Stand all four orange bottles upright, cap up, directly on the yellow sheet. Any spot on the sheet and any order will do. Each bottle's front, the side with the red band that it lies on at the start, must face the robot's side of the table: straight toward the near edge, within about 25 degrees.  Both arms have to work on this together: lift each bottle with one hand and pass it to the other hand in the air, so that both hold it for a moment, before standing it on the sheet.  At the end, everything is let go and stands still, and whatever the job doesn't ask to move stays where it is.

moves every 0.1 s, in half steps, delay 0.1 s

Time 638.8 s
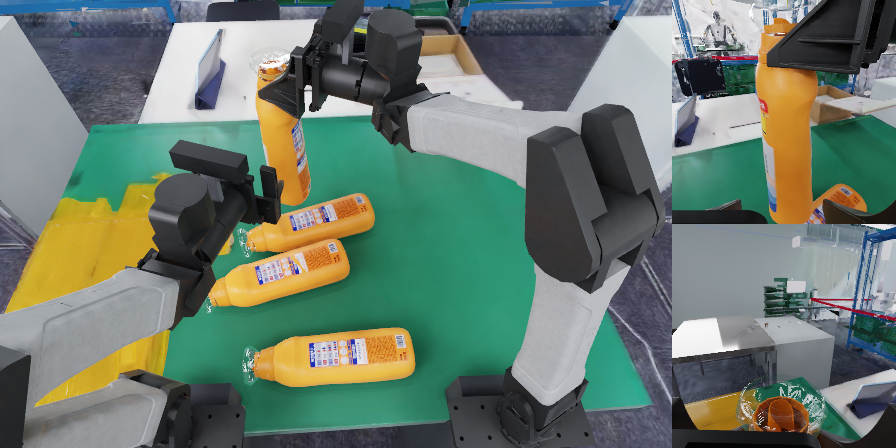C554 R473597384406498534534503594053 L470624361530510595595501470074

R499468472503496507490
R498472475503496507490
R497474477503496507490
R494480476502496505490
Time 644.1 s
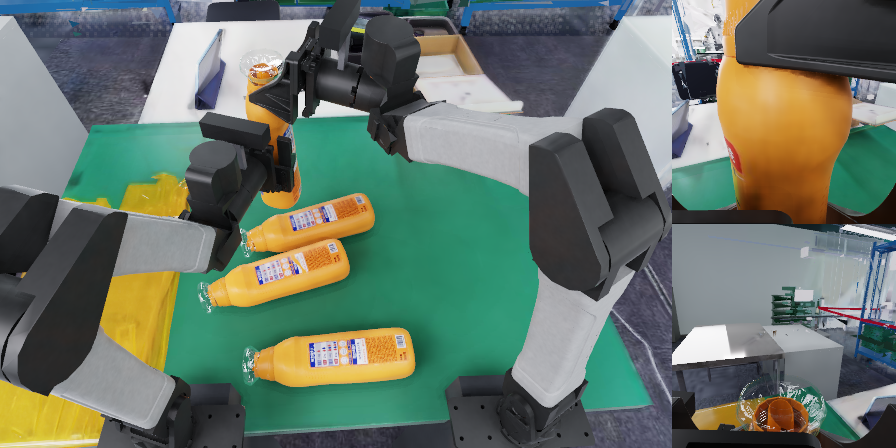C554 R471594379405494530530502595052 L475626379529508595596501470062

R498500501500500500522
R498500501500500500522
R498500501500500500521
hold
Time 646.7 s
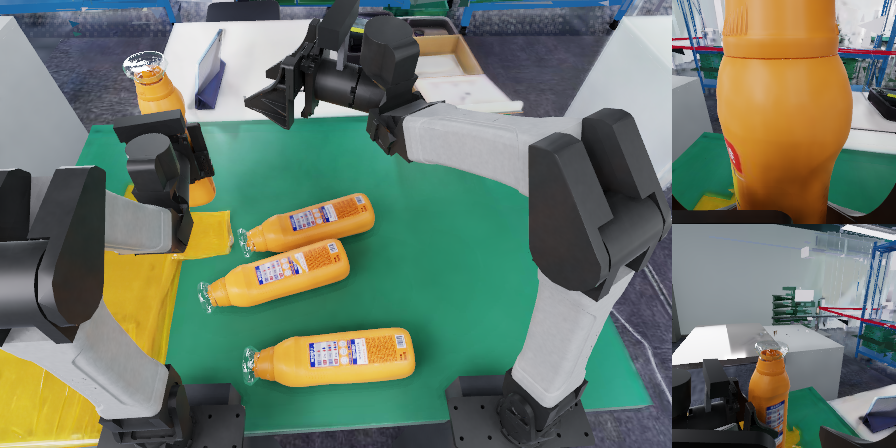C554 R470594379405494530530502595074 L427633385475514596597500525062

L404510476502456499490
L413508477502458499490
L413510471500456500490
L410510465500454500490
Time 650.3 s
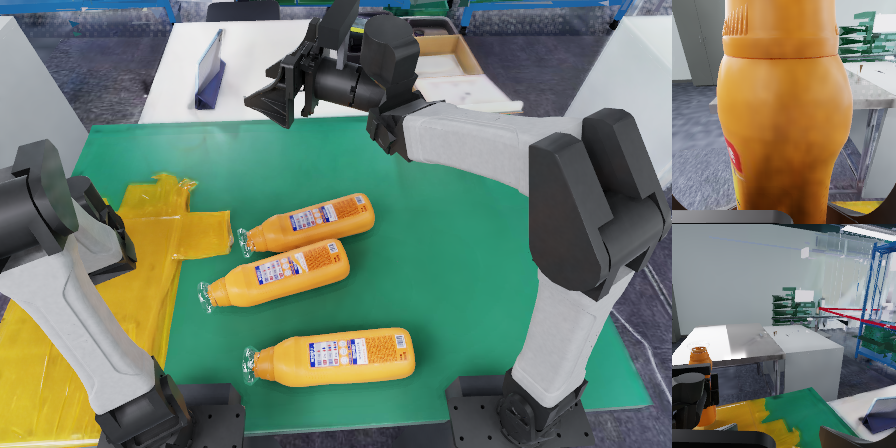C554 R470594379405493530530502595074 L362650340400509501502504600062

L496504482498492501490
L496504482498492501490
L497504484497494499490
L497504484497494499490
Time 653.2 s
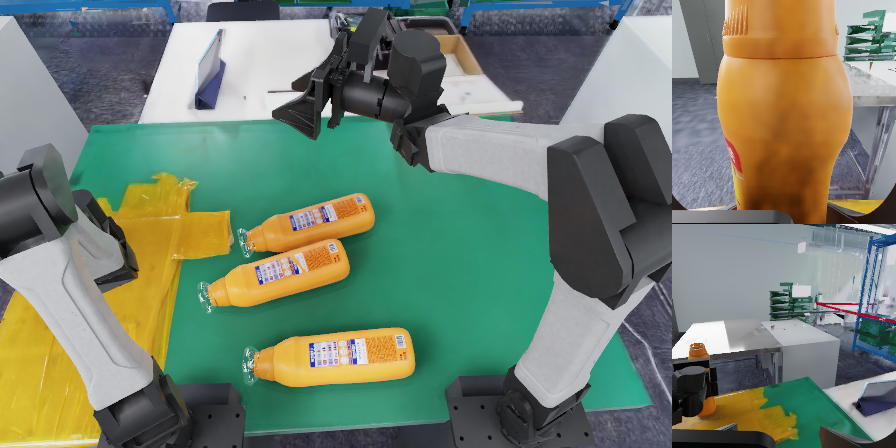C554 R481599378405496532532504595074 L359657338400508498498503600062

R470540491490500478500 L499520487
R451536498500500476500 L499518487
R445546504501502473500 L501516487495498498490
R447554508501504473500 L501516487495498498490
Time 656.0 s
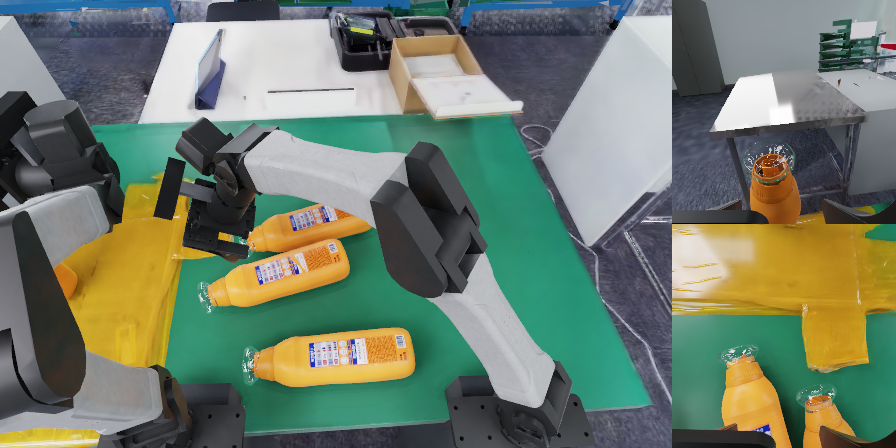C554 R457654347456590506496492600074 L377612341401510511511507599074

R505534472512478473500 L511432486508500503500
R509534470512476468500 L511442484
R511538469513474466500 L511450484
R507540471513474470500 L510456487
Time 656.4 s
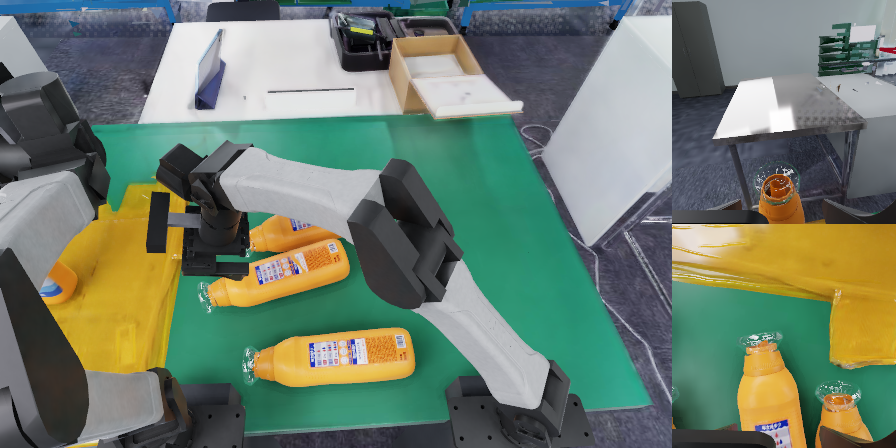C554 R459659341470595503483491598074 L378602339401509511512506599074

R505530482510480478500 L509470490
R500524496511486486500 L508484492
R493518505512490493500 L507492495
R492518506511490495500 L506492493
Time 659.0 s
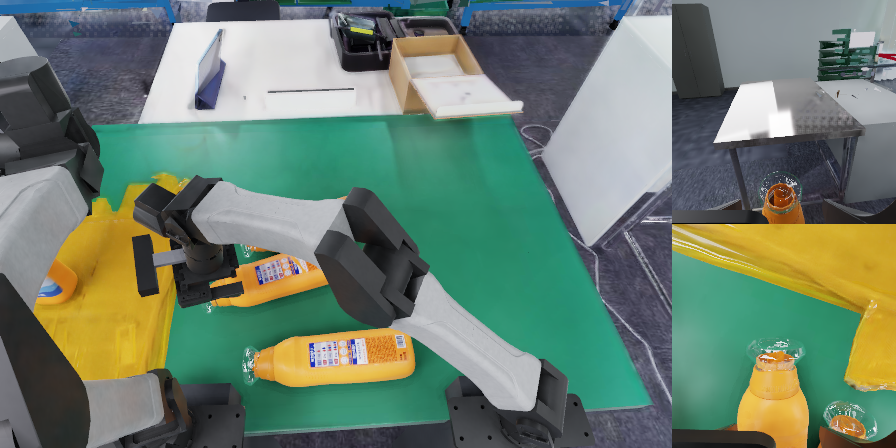C554 R455668338480598508468485594074 L378596338401508511511504599074

R503506497
R503506497
R503506497
R503506497
R503506497
R503506497
R504504498
R504504498
R504504498
R499520494501502497500
R496534491
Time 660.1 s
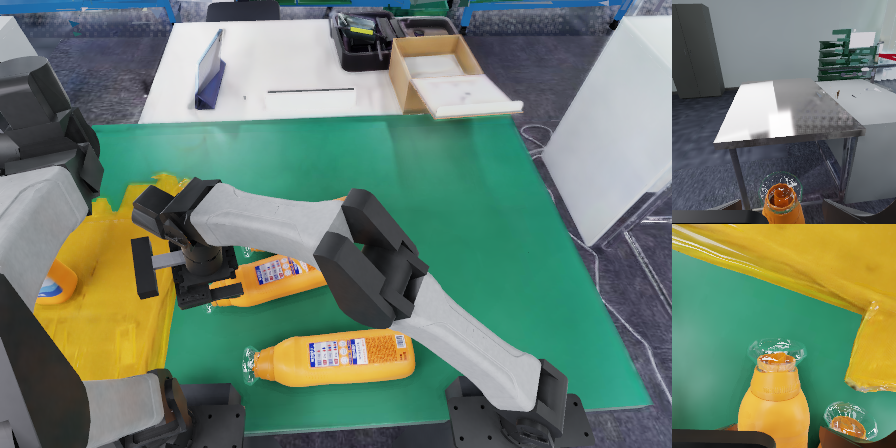C554 R455668338480598509467485593074 L379596338401508511511504599074

R492550486503504497500
R493560484500506496500
R497564488500508496500
R500564496498508496500
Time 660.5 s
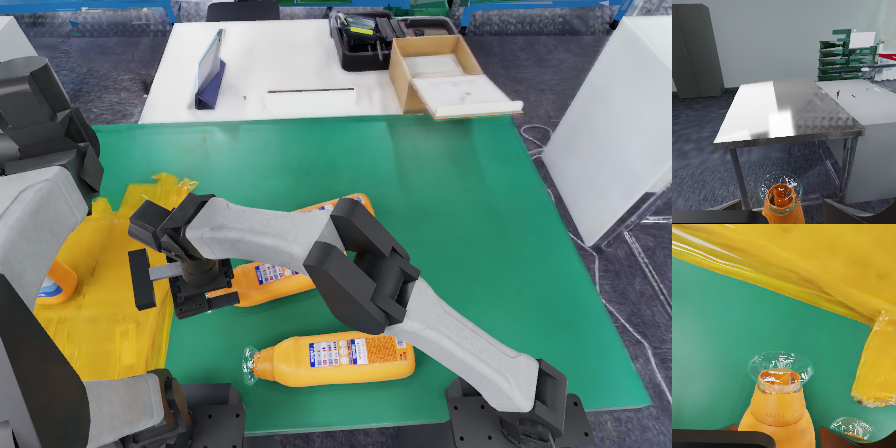C554 R452674336480598510466483593074 L379596338401508511511504599074

R501556502499508498500
R502548504499506498500
R502540504
R499534503
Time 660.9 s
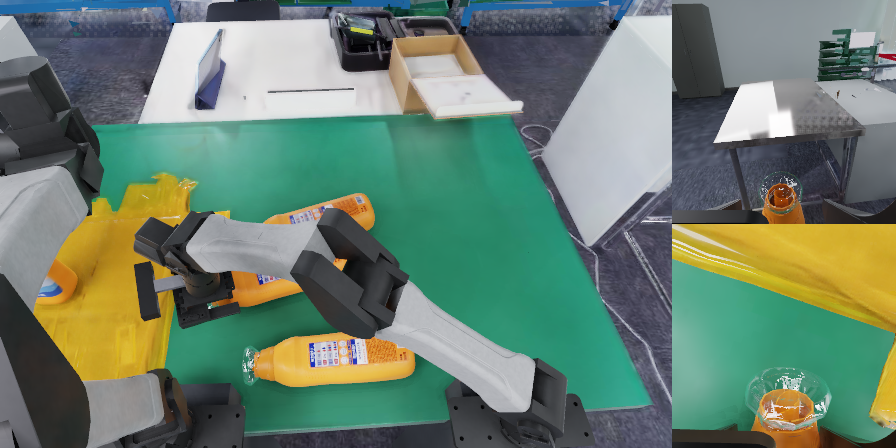C554 R451683336481598511467483593074 L379596338401508511511504599074

R501522502
R502514499
R502510499498504501460
R504508498498504501460
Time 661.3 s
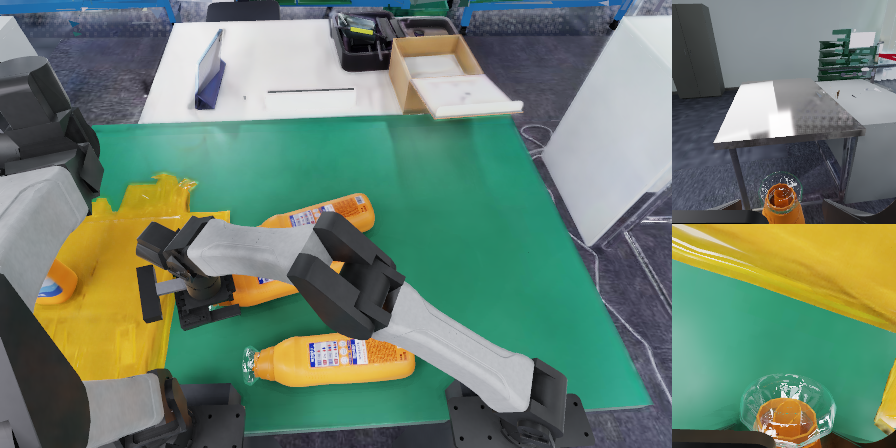C554 R451685337482598512467483593068 L379596338401508511511504599074

R505510496498504501460
R505510496498504501460
R505510498498504501460
R505510498497504499460
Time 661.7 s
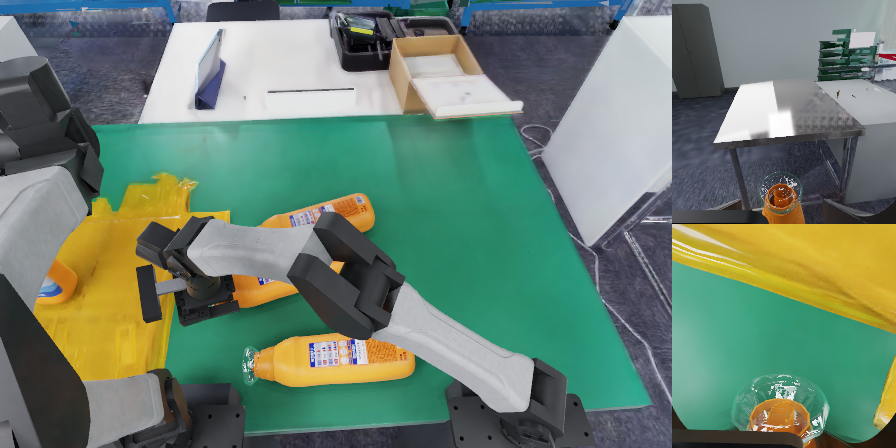C554 R451685337481598512467483593060 L379596338401508511511504599074

R505510498
R505510496
R505490498
R505472498
R503442497
R496414502500504504490
R483398505502504510490
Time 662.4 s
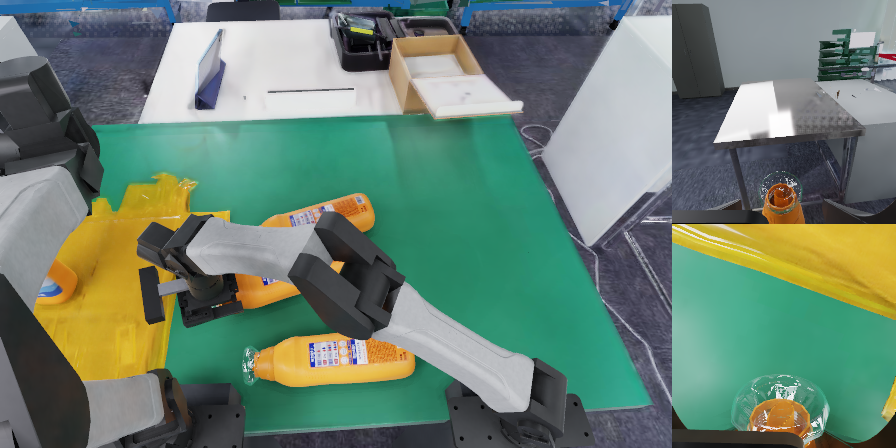C554 R454683336486599510466486593060 L379596338401508511511504599074

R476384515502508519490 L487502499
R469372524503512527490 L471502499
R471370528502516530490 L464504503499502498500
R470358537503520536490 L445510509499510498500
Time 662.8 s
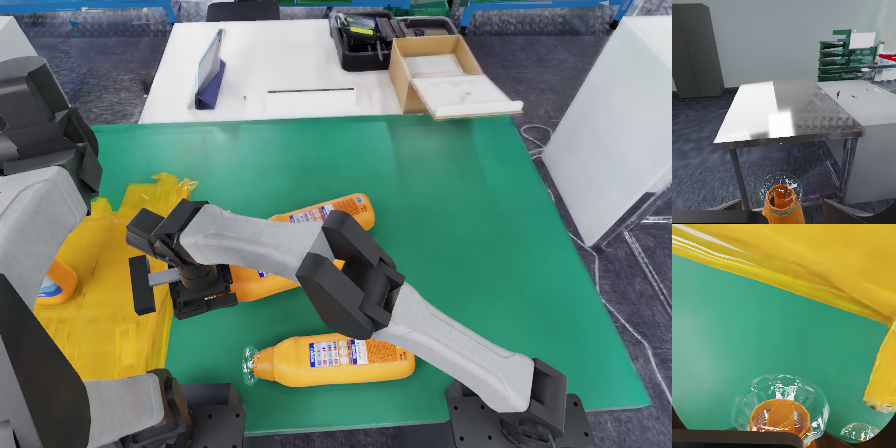C554 R452674336485598509468487594057 L377596337401508510511503599074

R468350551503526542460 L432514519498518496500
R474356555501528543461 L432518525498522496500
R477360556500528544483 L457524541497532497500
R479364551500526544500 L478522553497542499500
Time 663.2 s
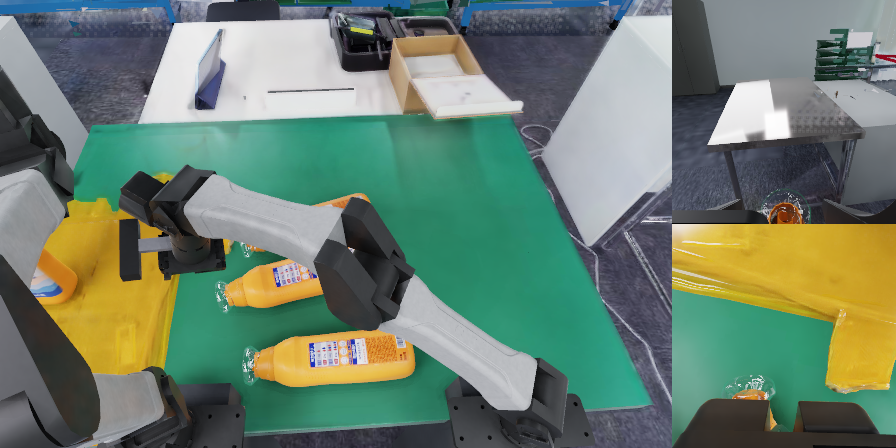C554 R449662342474596513479482596000 L368597337402509515515501599074

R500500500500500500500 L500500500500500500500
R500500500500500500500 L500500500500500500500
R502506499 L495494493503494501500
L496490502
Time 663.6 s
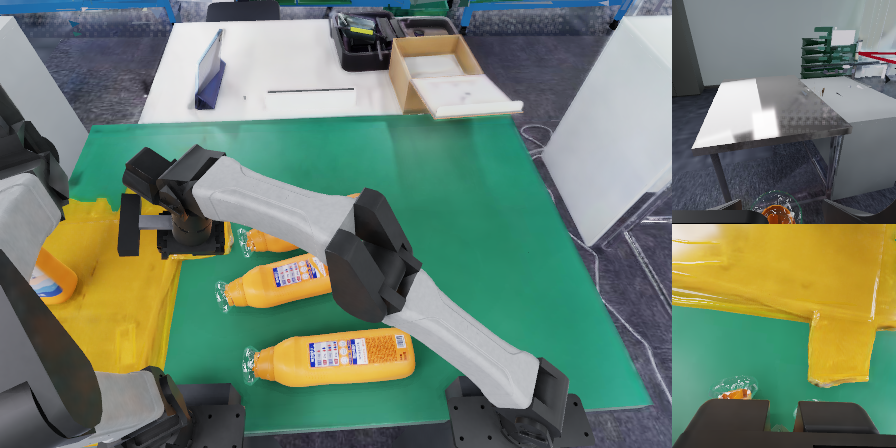C554 R448658345469594514484481597000 L368599339403510521522502598074

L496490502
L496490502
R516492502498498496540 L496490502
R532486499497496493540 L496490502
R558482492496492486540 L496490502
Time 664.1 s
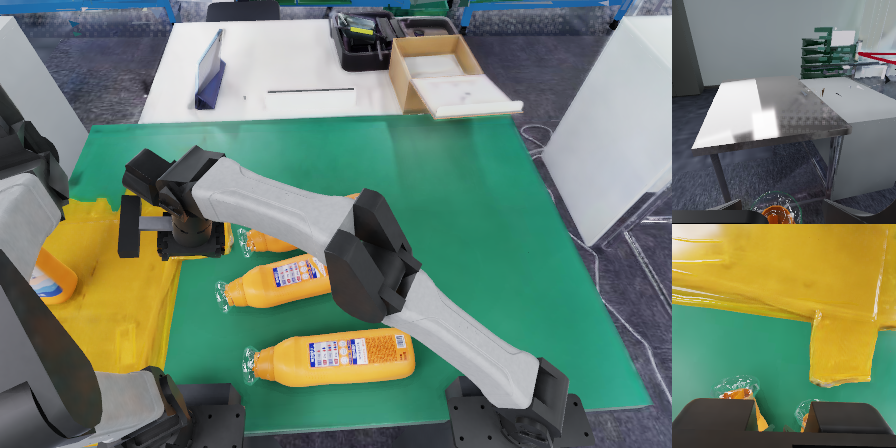C554 R449659345470594513484481597019 L367599339403510521522501598074

R579476487495488483540 L496490502
R567458493498490490525 L496492502
R545460502500492500514 L496492502
R530476504502492504500 L496494502
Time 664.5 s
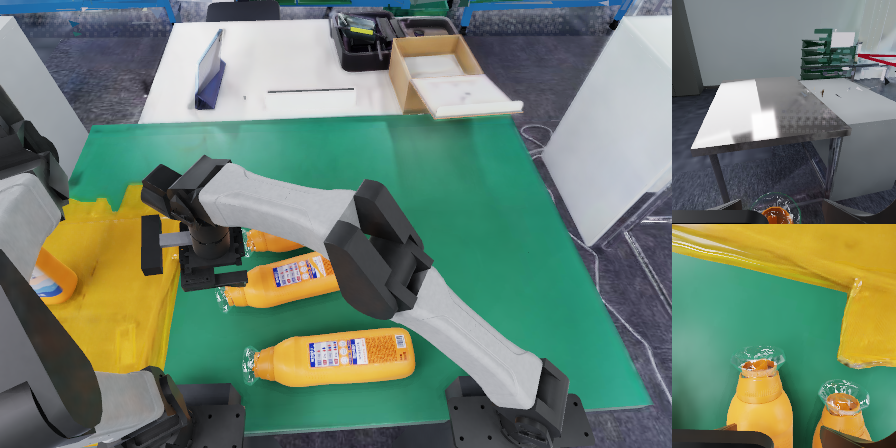C554 R459663341482598507476488596074 L367598340403509521522501598074

R526494500501494502500 L496492502
R521504493497496499500 L496494502
R511496491 L496494502
R501490493498498505500 L496494500
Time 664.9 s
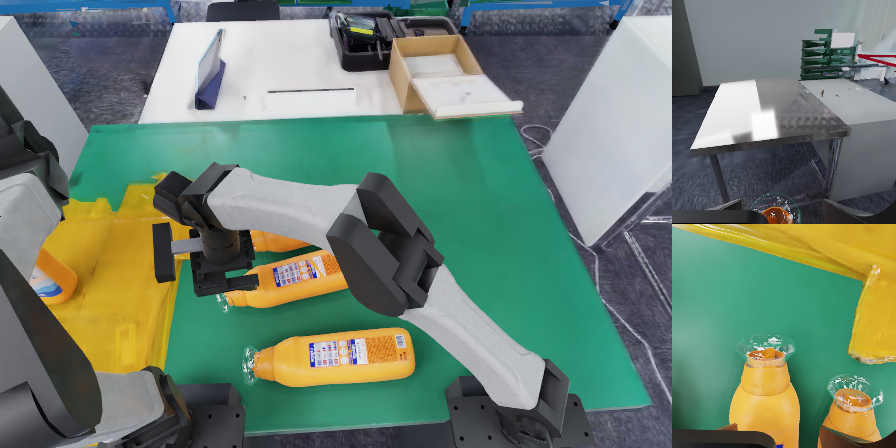C554 R463666341484598506473489596074 L367598340403509521522500598074

R502492490 L496494502
R501492488495498504500 L496494502
R502490490 L496494502
R502492490 L496494502
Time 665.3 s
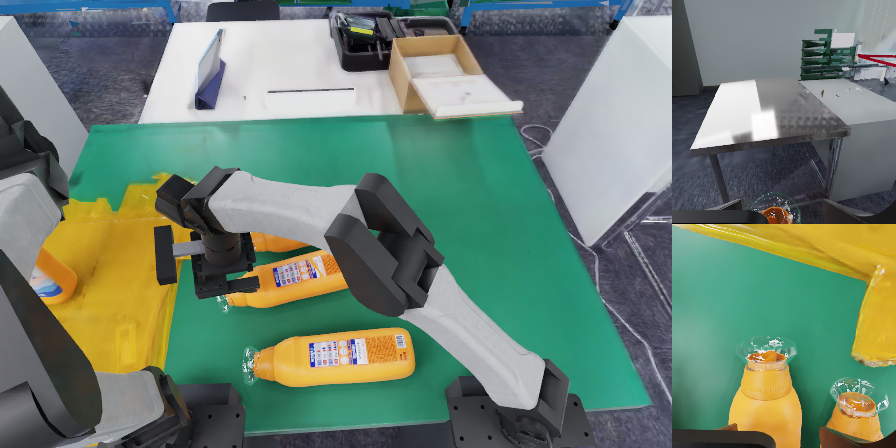C554 R463668341483598506473490596074 L367598340403509521522500598074

R504496489 L496494500
R505502487495500502500 L496494502
R505496487 L498494501
R502492490 L498494501
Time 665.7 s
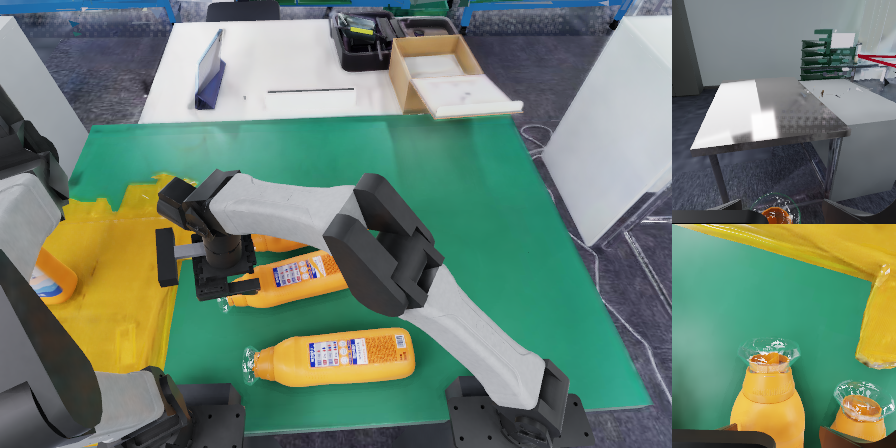C554 R463669340483598505473491596074 L367598340403509521522500598074

R502492490 L498494501
R503490492 L498494501
R503490492 L498494501
R503490492 L498494501
R503492492 L499494503
R503490492 L499494503
R503492492 L499494503
R503490492 L499494503
R503490492 L499494503
R503490492 L499494503
R503490492 L499496503
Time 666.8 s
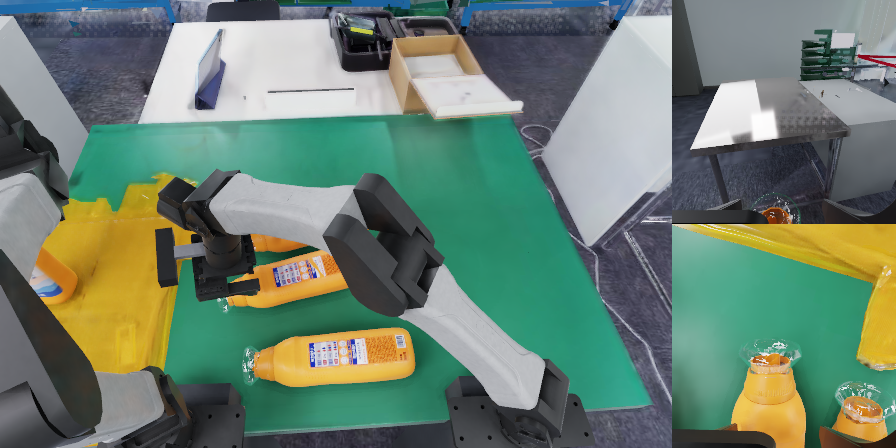C554 R463669340483598504473491596074 L367598340403509521522500598074

R503490492
R502490495
R500486496
R497484499
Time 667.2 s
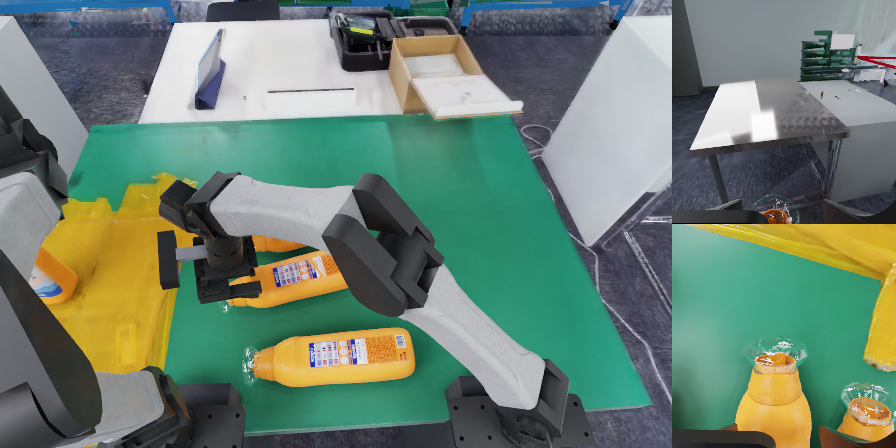C554 R464670339484599503473493596074 L367598340403509522522500598074

R498482501
R495480502
R495480502
R495480502
R495480502
R495480502
R495480502
R495480502
R495480502
R486490497504502505500
R478500494506502504500
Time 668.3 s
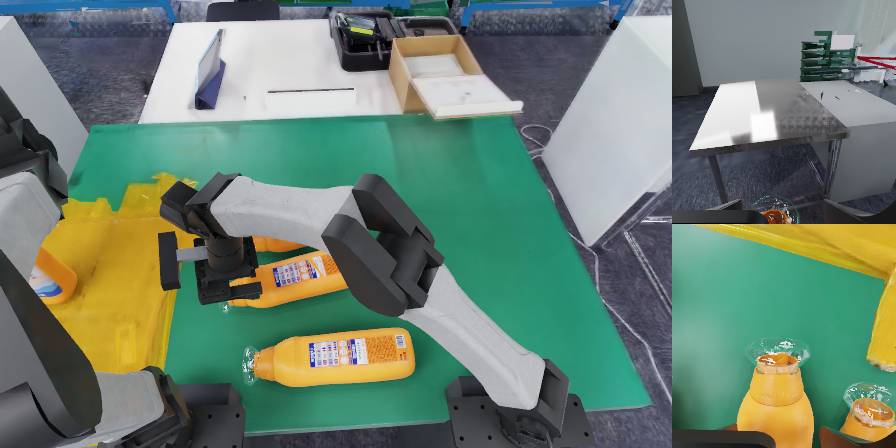C554 R464671339484599502473493596074 L367597340403509522522500598074

R476516491506502504500
R475530489505504502500
R486546493
R498560496501504493500
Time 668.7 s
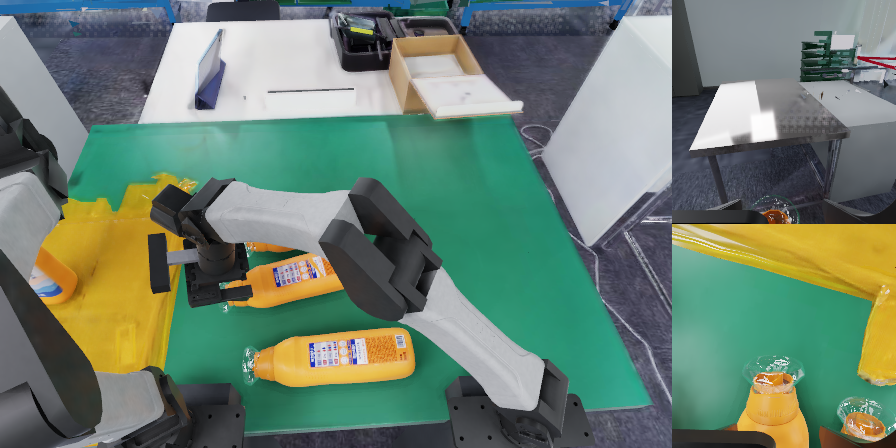C554 R458671338478597505473489596074 L367597340403509522522500598074

R504572500500504491500
R510582498499504487500
R514578496497504488500
R513570494497502488500
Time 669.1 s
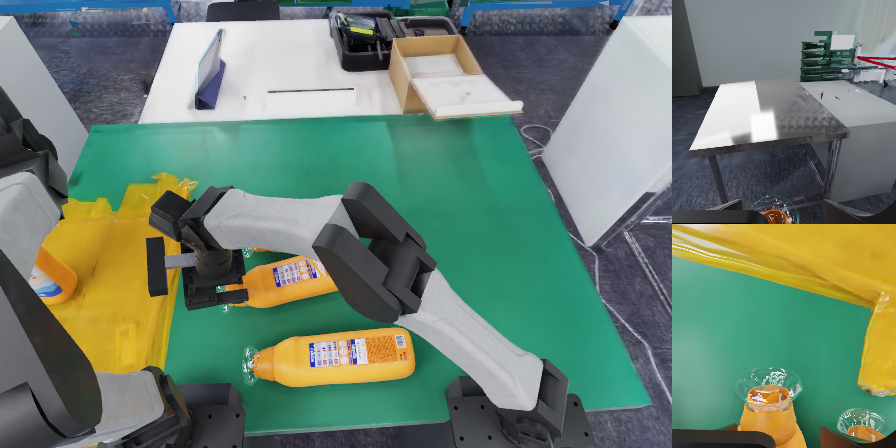C554 R456676338477597506474488596074 L367597340403509522522500598074

R511556495498502490500
R513550494500502489500
R511546495500502489460
R513544494500502489460
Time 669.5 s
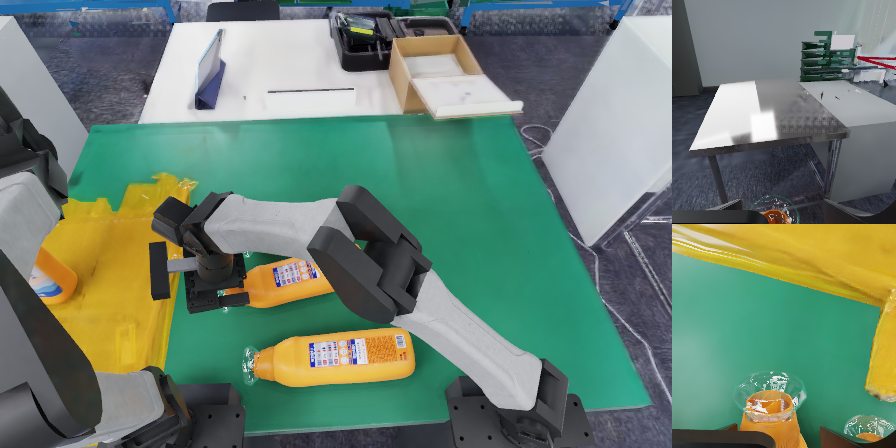C554 R456678338477597506474488596067 L367597340403509522522500598074

R514542496498502490460
R514542498498502490460
R514542496498502490460
R513542499498502490460
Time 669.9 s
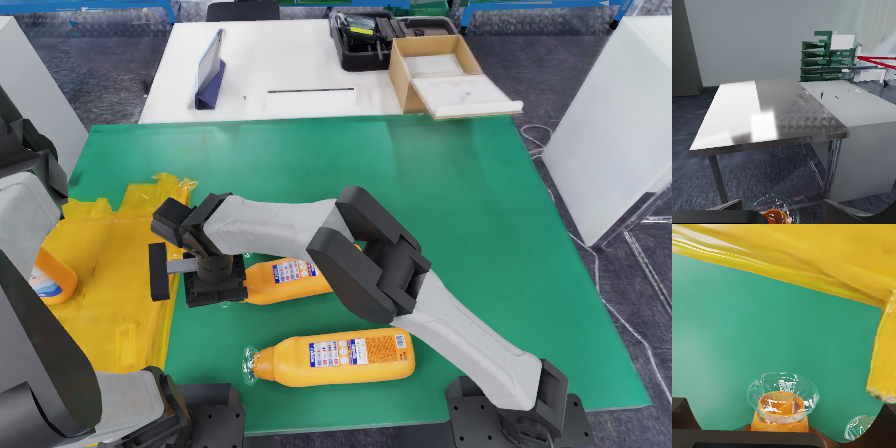C554 R456678338477597506474488596050 L367598340403509522522500598074

R514542498498502490490
R512542497499502492490
R514524496498502490490
R514504498498502490490
R509476505499504494490 L493502494500502500500
R493448514502508504490 L484504489500506500500
R480432524503510512490 L480506485500506500500
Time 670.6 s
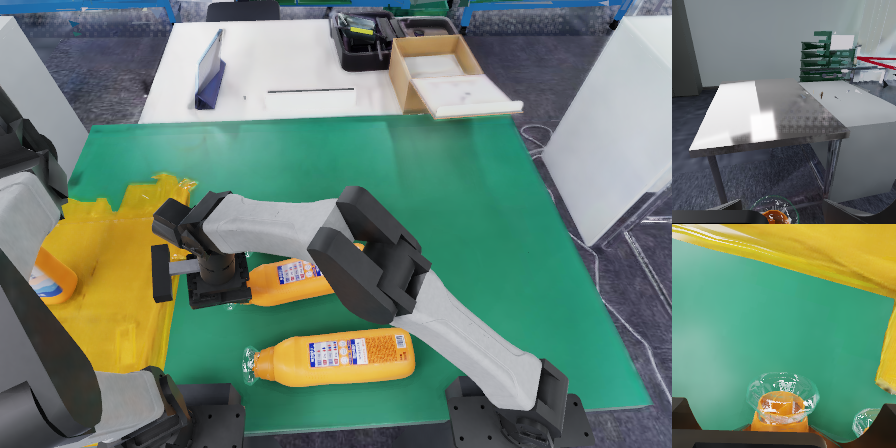C554 R459676336481598504474492596050 L367597340403508522522499598074

R475416533504514518490 L490512491497514499500
R472402541502518525490 L508520503497524499500
R470388552503522531490 L517526510496530500500
R479402546505518526490 L519526503496524500500
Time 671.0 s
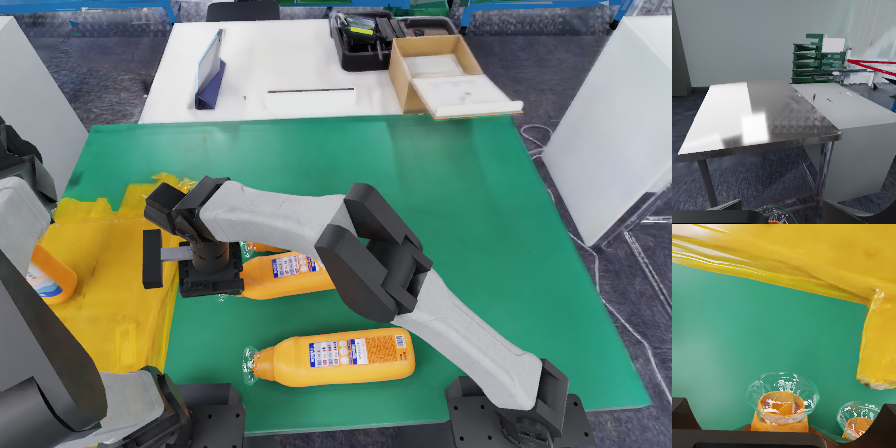C554 R456669338476597504479491597050 L365597340404508528528497596074

R479398546506520528490 L529530511494526501500
R478398545503520531490 L540534517494532501500
R476396545502522534490 L549536522494534501500
R478386555503524538490 L560538528494538501500
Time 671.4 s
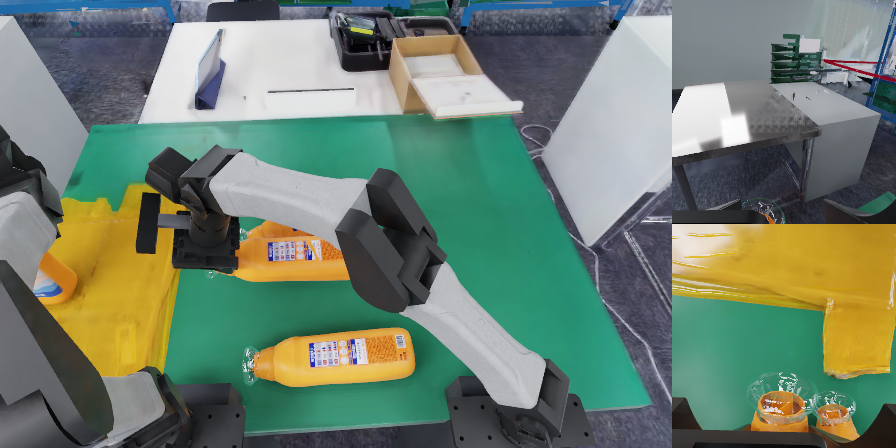C554 R454659344466594507489489599050 L368599343409507540540496591074

R478378560504524540490 L572538534494542501500
R480384555503522538490 L573536536492540501500
R482384554503522538490 L579536535493542503500
R486386552502522540490 L582538534495542502500
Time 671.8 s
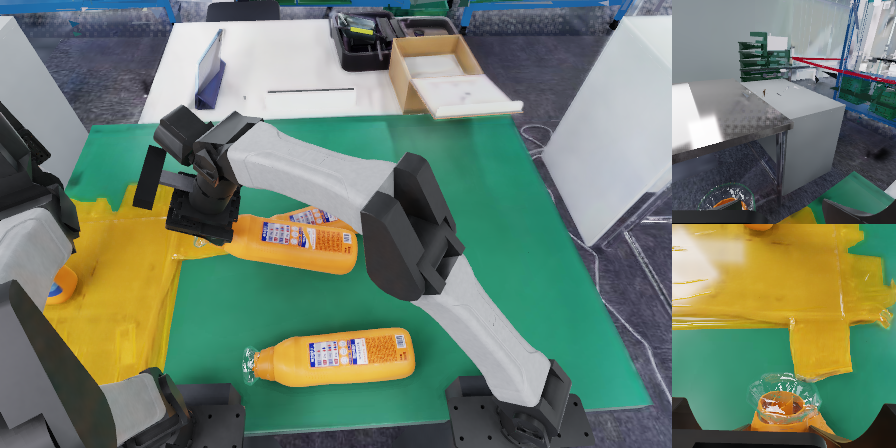C554 R451647351452587512502488599050 L376602349418506556556496583074

R489392549503520538490 L580540528493540503500
R497392547501520537490 L584540527493540503500
R504398544498520536490 L589540524493540503500
R504414540499518533490 L586538521495538502500
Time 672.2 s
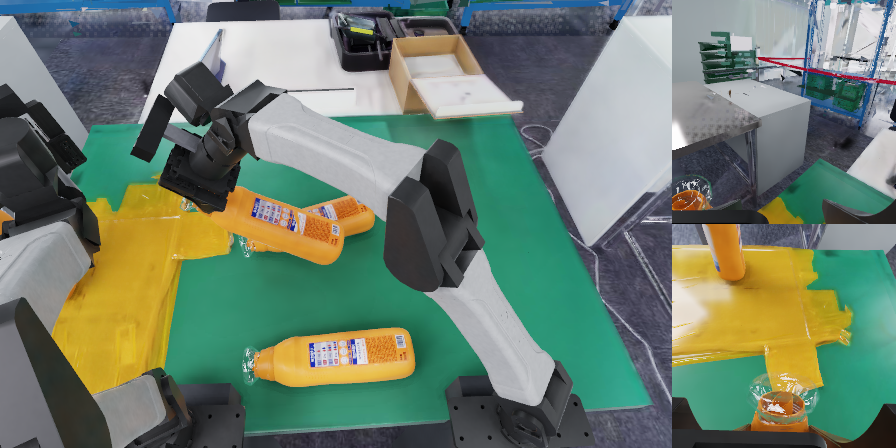C554 R448633359438576519514487598050 L387606355430505572571496570074

R512420538497516532490 L589538518495538504500
R516422537497516532490 L592540514495540504500
R517426534497514532490 L590542511493538505500
R522424534497514532490 L591542508493538505500
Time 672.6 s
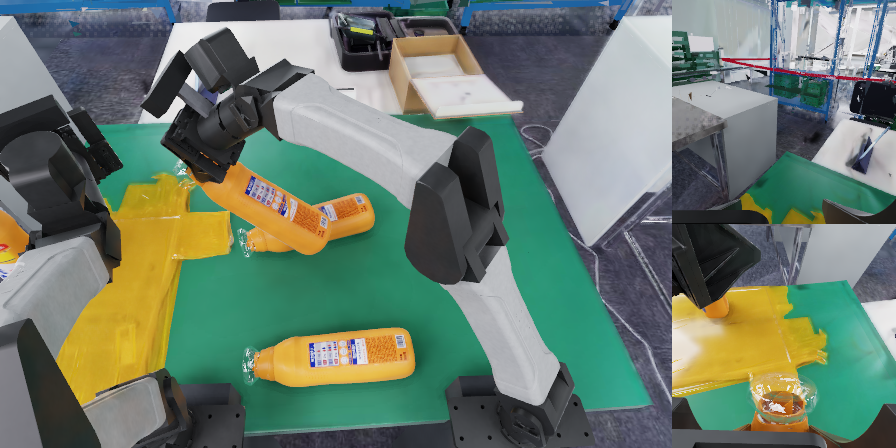C554 R448623366427563525524489597050 L400608360445503584584496555074

R523422533497514534490 L594542505495538504500
R524426531499512533490 L592542501495538504500
R529428527499510533490 L592542497495538504500
R533430525499510533490 L596542495493538505500
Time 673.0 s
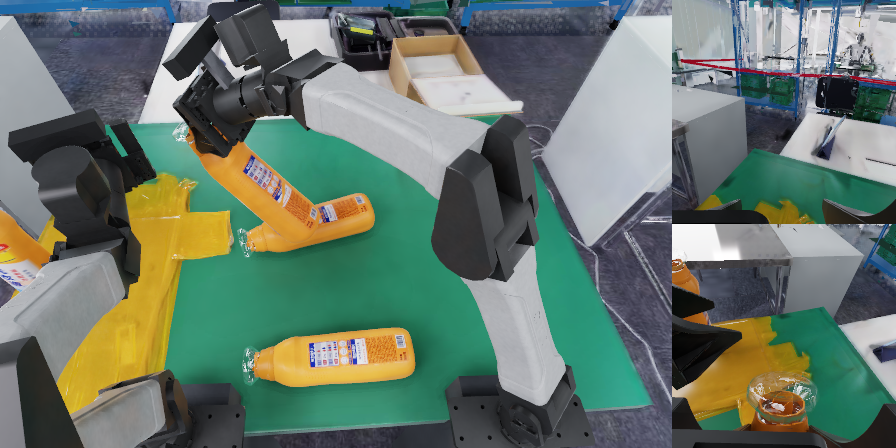C554 R449613373418548531532493595050 L413612363462502592592497538074

R534434522498508531490 L594542491494538507500
R539438520498508531490 L595542487496538506500
R541440519499506533490 L595542482496538506500
R541444515499506533490 L594544481496538506500
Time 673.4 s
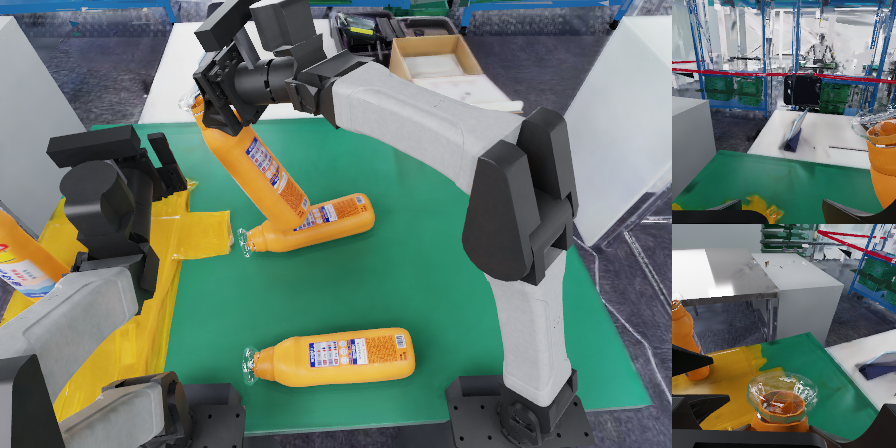C554 R453604377413532536537496593049 L427615364480501598598498520074

R544452511501504532490 L593542477496538506500
R546458506500502530490 L593544472496536506500
R546462501499500529490 L592544471496536506500
R546468500500500526490 L592542466496536506500
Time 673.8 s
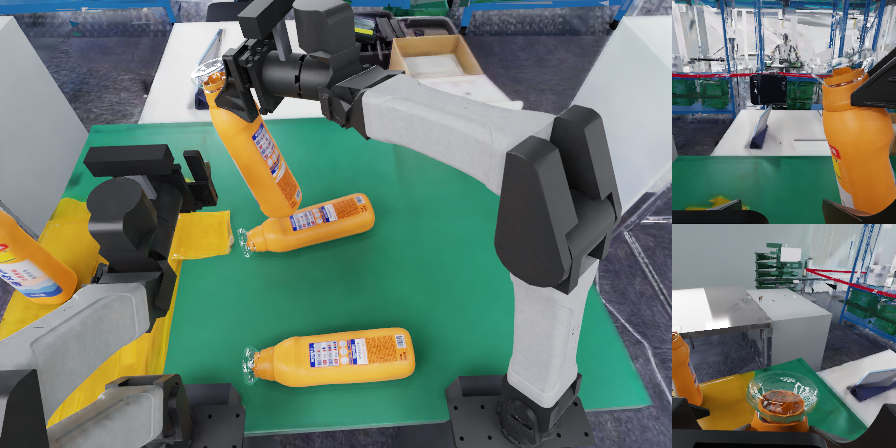C554 R459597381409514539540499592049 L442618362500500600600499500074

R546472495502500525490 L591544462496536506500
R545476493502500525490 L590542461499536507500
R533482494498498516490 L561536469496526506500
R530488493499498513490 L555538476494520507500
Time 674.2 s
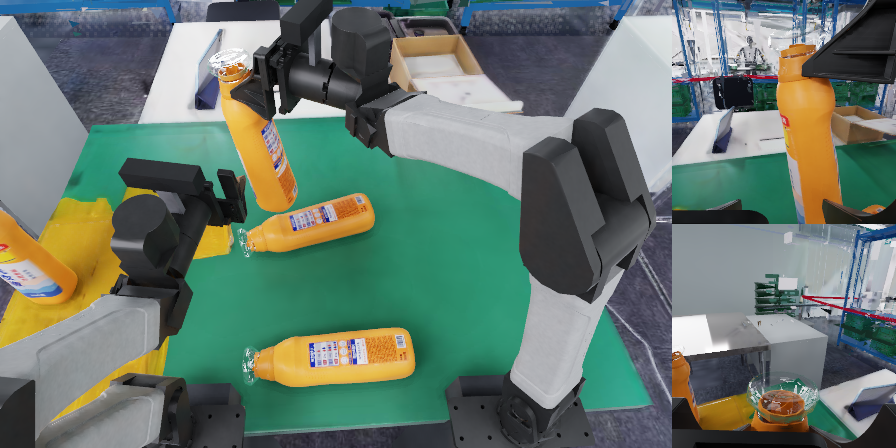C554 R465594381408500540540501592049 L456620359518498598598500482074

R528488494502498514490 L553540481494518507500
R530488493505498515490 L554542483494516507500
R525488498501500513490 L534546483492510506500
R521492497500500509490 L519540494492504506500
